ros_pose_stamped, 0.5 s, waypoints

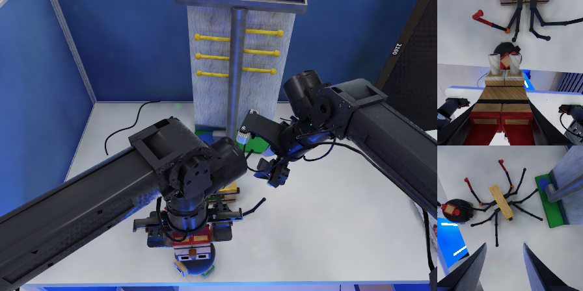R 378 -111 195, 21 42 -88, 91 -42 1, 57. L 215 37 188, 0 0 -100, 5 -100 0, 63. Camera -2 2 703, 65 -3 -76, -3 -100 1
right_pose: {position: {x: 0.3775, y: -0.1107, z: 0.1948}, orientation: {x: -0.818, y: -0.523, z: -0.207, w: 0.124}}
right_gripper: {position: 0.0572}
left_pose: {position: {x: 0.2153, y: 0.0370, z: 0.1881}, orientation: {x: 1.000, y: 0.027, z: 0.000, w: 0.002}}
left_gripper: {position: 0.0630}

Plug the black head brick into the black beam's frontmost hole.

right_pose: {position: {x: 0.4068, y: 0.0275, z: 0.0799}, orientation: {x: -0.654, y: -0.710, z: -0.177, w: 0.192}}
left_pose: {position: {x: 0.2156, y: 0.0358, z: 0.1874}, orientation: {x: 1.000, y: 0.025, z: 0.001, w: 0.003}}
left_gripper: {position: 0.0217}
